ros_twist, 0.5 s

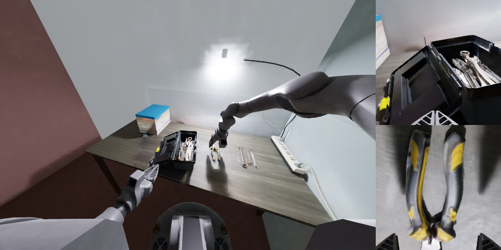R 530 -201 69, 35 1 -94, 0 100 1, 79. L 280 201 130, 93 -25 -28, -30 -95 -14, 0. Base. Camera -119 25 652, 86 0 -51, 0 -100 1

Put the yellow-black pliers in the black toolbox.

right_twist: {linear: {x: 0.006, y: -0.011, z: -0.009}, angular: {x: 0.00, y: 0.02, z: 0.01}}
right_gripper: {position: 0.080}
left_twist: {linear: {x: 0.000, y: 0.000, z: 0.000}, angular: {x: 0.00, y: 0.00, z: 0.00}}
left_gripper: {position: 0.000}
cmd_vel: {linear: {x: 0.000, y: 0.000}, angular: {z: 0.000}}
